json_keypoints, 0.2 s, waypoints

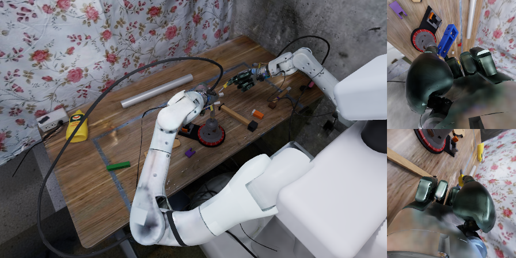R 548 -174 179, 44 88 -16, -50 39 77, 15, tips 44 -144 241, 43 -169 240, 37 -138 147, 59 -137 142, 72 -143 123. L 429 71 262, 34 4 -94, 46 -88 13, 21, tips -31 156 229, -30 189 229, -9 153 138, 12 156 132, 27 165 118. Camera -57 482 1002, 47 -35 -81, -59 -80 0
{"right": {"points": [494.4, -280.1, 198.5, 556.3, -181.0, 165.8, 538.8, -167.3, 193.1], "thumb": [43.9, -143.5, 240.5], "index": [43.2, -168.7, 240.2], "middle": [36.8, -137.6, 146.5], "ring": [59.1, -137.0, 141.9], "little": [72.5, -143.1, 123.0]}, "left": {"points": [387.4, 65.8, 374.7, 438.0, 52.7, 264.8, 419.5, 88.5, 259.5], "thumb": [-30.8, 155.8, 229.1], "index": [-30.5, 188.8, 228.6], "middle": [-9.2, 153.0, 137.5], "ring": [12.3, 155.6, 131.6], "little": [26.6, 165.2, 118.3]}}

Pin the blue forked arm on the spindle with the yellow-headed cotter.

{"right": {"points": [470.2, -268.1, 185.4, 532.0, -167.5, 161.7, 525.4, -161.2, 179.5]}, "left": {"points": [362.3, 36.0, 392.1, 414.1, 28.2, 283.6, 408.2, 47.2, 281.3], "thumb": [-30.8, 155.7, 229.2], "index": [-30.4, 188.7, 228.5], "ring": [12.3, 155.7, 131.5]}}
